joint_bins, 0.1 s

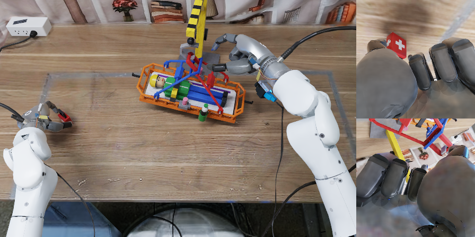R joints -49 -24 -12 -122 -27 -28 32, 597 -68 261, 20 76 -62, -97 26 0, 54, tips -40 -138 230, -35 -199 231, -10 -145 132, 11 -149 125, 27 -153 115. L joints 64 22 -5 -105 60 31 -31, 551 402 34, 30 -25 -92, 65 76 1, 57, tips -35 133 238, -35 201 238, -4 146 139, 19 148 135, 33 153 123. Camera 38 34 879, 52 -1 -86, -2 -100 0

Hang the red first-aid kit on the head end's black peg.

123 125 136 125 132 131 130 151 128 128 128 128 128 128 128 128 128 128 128 128 128 128 128 127 128 128 129 128 128 127 116 130 131 128 129 124 128 128 128 128 128 128 128 128 128 128
